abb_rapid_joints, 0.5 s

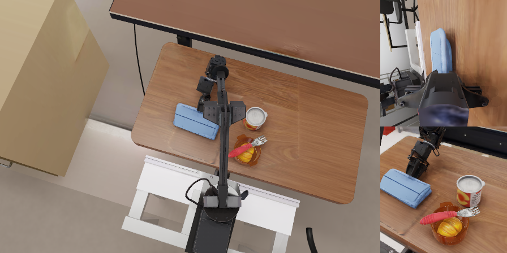R joints 13 53 -18 20 111 -72, 290 118 31, -83 13 -54, 53 -10 -84, 20. Camera -62 73 1024, 27 7 -96, 23 -97 0
MoveAbsJ [13.2,53.5,-18.4,20.2,111.0,-71.8], vmax, fine, tool0;
g_MoveTo 20.3;

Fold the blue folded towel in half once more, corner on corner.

MoveAbsJ [12.7,46.0,-23.2,16.0,110.1,-70.7], vmax, fine, tool0;
g_MoveTo 20.8;
